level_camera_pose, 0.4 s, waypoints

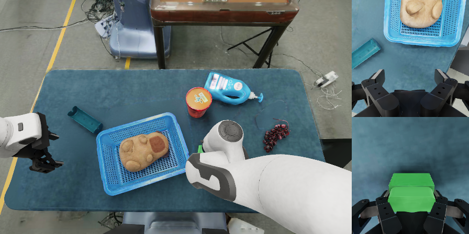R 115 825 171, -9 100 2, -19 0 -98, 59. L -390 591 132, 13 99 5, 38 0 -92, 85. Camera 859, -2 92 39, 100 2 0
R529706293491600502481500402059 L403648283513599505538500408085

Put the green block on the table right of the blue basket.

R529706293491600502480500402026
